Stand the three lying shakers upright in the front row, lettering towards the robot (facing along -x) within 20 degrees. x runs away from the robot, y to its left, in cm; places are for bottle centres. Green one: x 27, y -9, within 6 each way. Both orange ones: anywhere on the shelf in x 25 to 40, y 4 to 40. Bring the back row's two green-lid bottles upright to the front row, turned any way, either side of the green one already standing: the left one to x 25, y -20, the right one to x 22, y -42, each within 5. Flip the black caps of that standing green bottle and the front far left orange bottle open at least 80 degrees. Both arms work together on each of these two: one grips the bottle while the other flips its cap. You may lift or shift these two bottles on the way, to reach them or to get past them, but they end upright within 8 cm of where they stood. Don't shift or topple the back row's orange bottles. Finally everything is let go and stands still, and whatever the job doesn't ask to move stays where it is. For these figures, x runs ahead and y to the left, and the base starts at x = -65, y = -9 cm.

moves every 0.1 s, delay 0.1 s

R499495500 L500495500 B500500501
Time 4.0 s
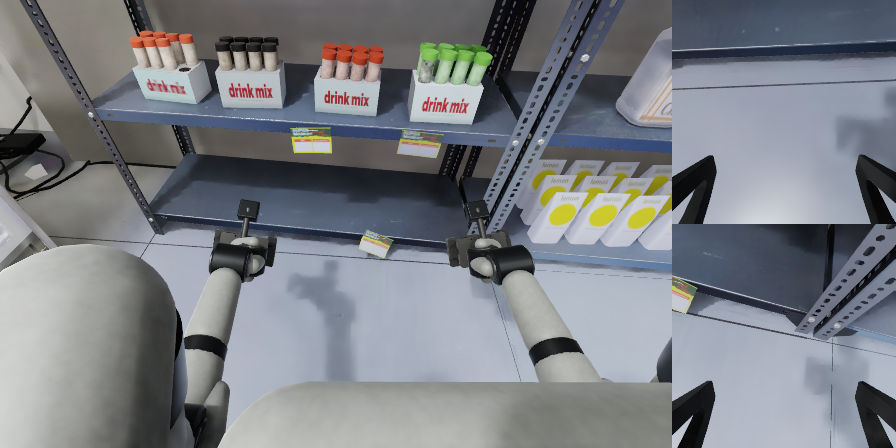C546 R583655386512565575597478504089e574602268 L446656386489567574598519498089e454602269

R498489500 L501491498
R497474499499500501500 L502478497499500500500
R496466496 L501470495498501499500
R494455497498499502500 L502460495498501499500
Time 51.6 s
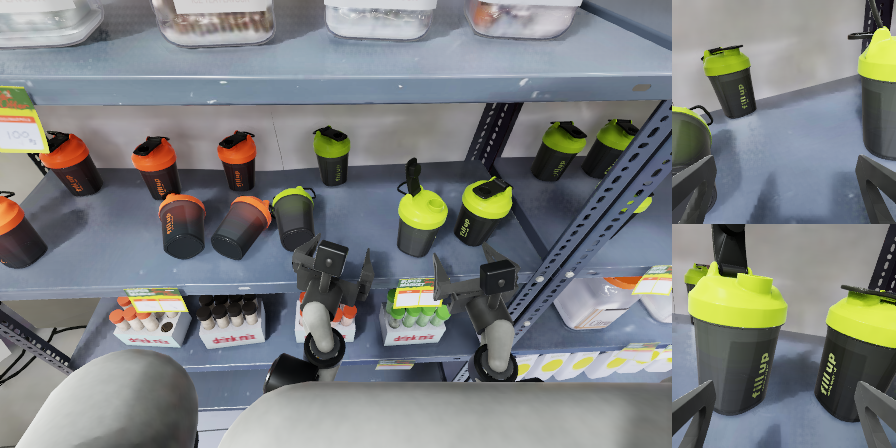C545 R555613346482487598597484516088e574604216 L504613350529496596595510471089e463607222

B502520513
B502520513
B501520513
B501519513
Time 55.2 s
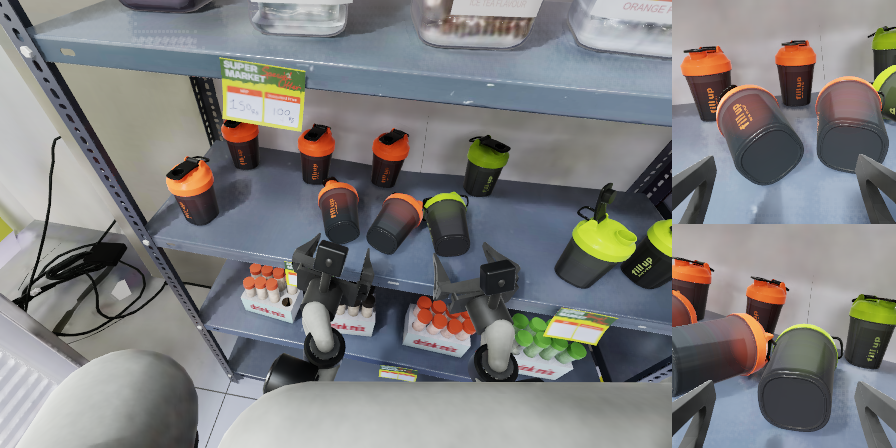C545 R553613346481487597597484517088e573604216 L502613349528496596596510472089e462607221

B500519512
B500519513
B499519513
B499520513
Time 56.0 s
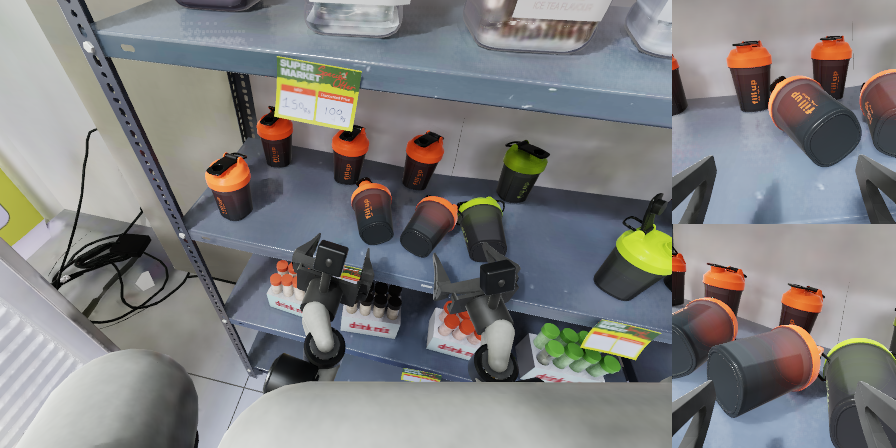C546 R551614346483487598598484515088e569604215 L499614349530496595595510471089e458607222

B500519513
B499519513
B499519513
B499519513
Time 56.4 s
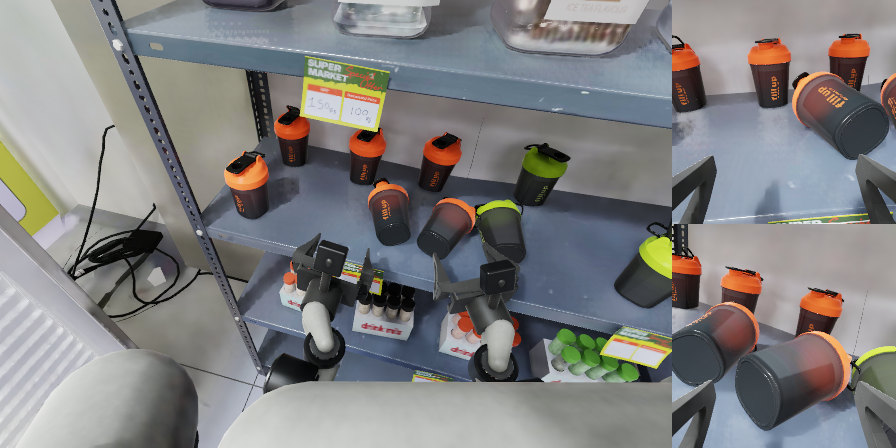C546 R555616346483487598598484514088e572606215 L503616350530496595595510470089e461610223

B499519512
B499520512
B499520513
B500520513
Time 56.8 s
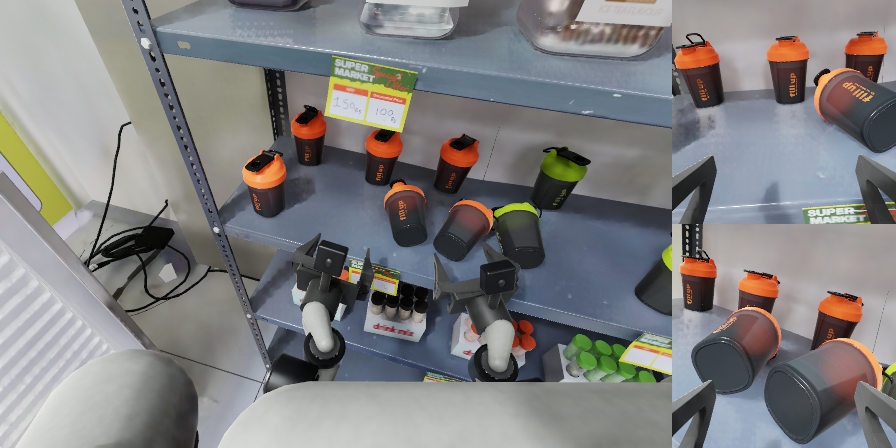C546 R555614347483487598598484515088e573605217 L503615351530496595595510471089e462608224

B500519513
B500519513
B499519513
B499519513
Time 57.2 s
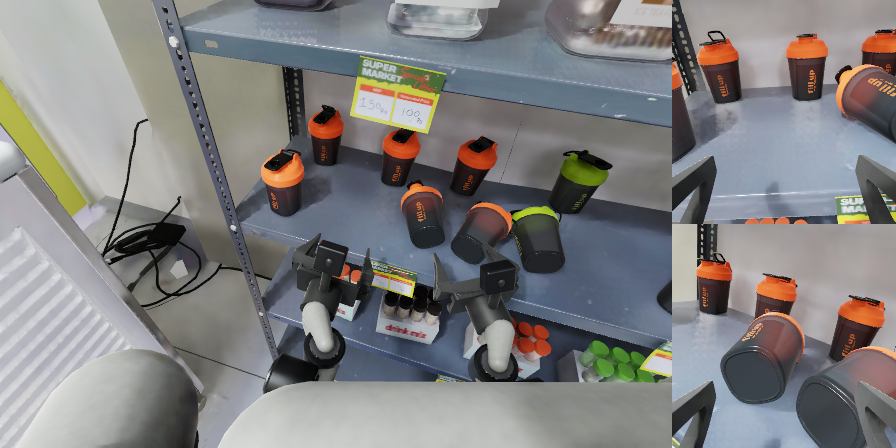C545 R555614345483487598598484515088e572605215 L503614349530496595595510471089e461608221

B499519513
B500519513
B500520513
B500520513
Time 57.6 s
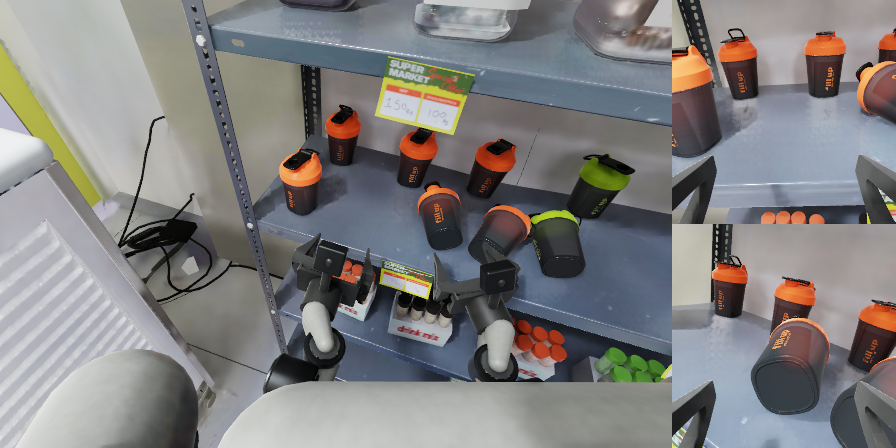C546 R556615346483487598598484515088e574605215 L505615350530496595595510471089e463609222

B499515509
B499510505
hold
hold
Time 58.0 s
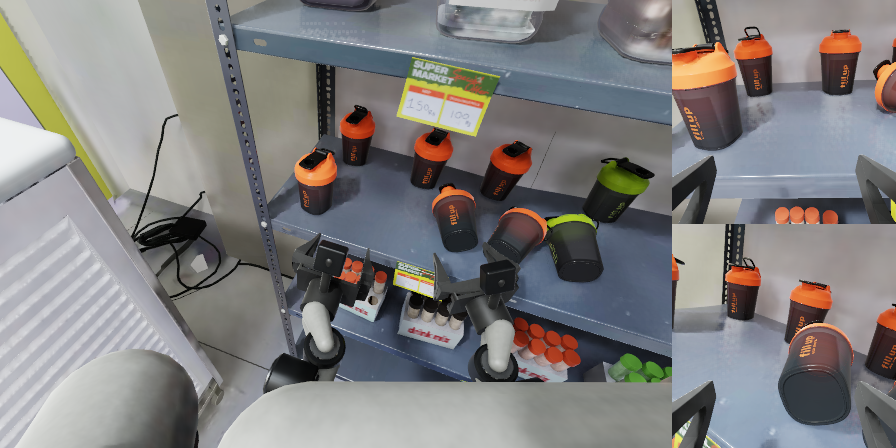C545 R557610347483487598598484515088e575600216 L505610350530496595595510471089e464603223

hold
hold
R506499498499501500500
R512499496
R523500492497503502500
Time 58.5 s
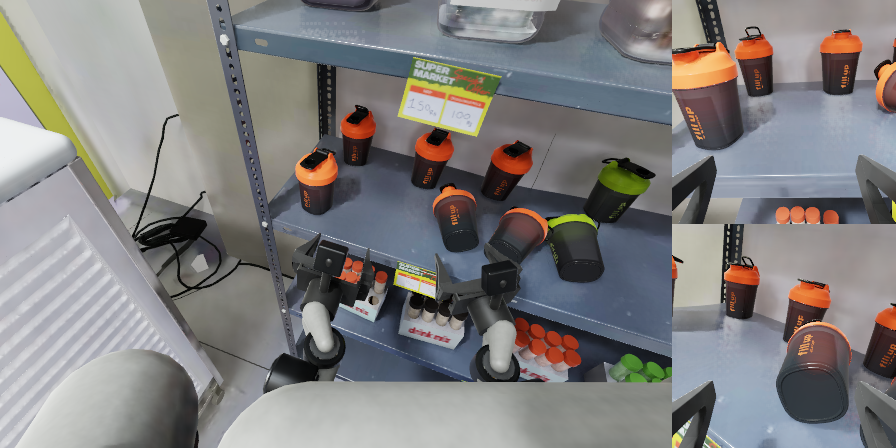C546 R560615344484488598598484514088e576604213 L505615348529496596595510471089e465608221

R530500489496504502500
R524501491496503501500
R523503492496502502500
R528501492496503502500e511491491
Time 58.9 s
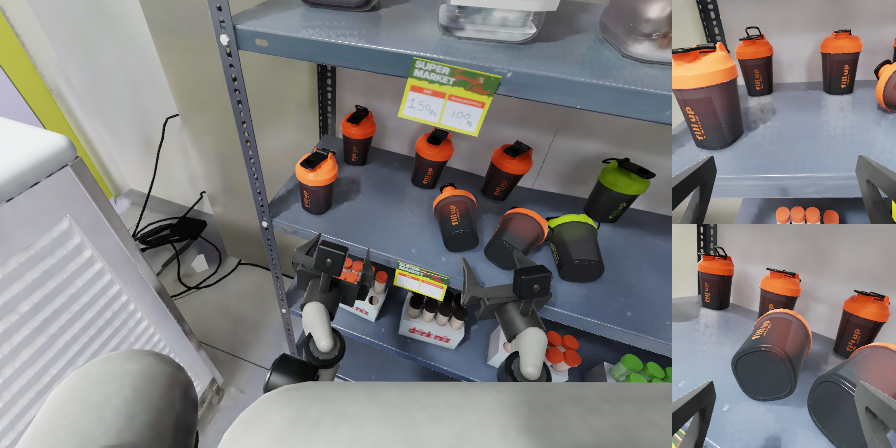C546 R571615341489492599599487510088e578602209 L505615348529496596595510471089e465608221

R535501491495504501500e513489491
R521501494496502501500
R521501495496502502500
R526501494496502503500
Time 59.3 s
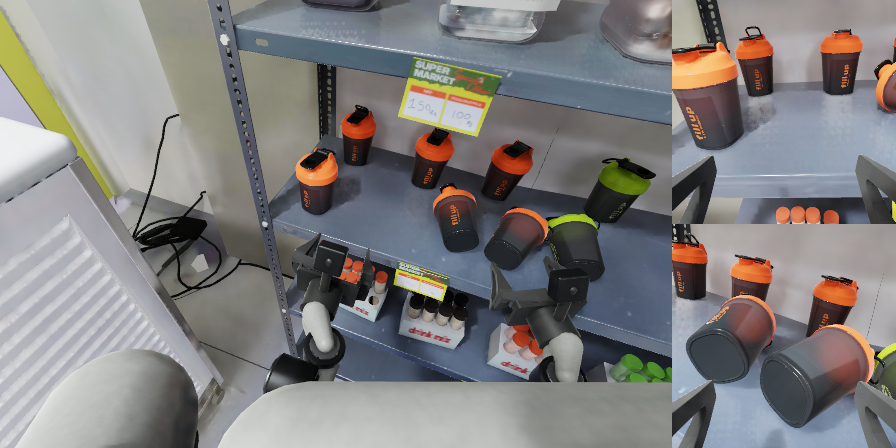C546 R583616339494497600599489506088e580599206 L505615348529496596595510471089e465608221

R536501493495504501500
R520502496496502502500
R521501496496502502500
R528501495494502503500
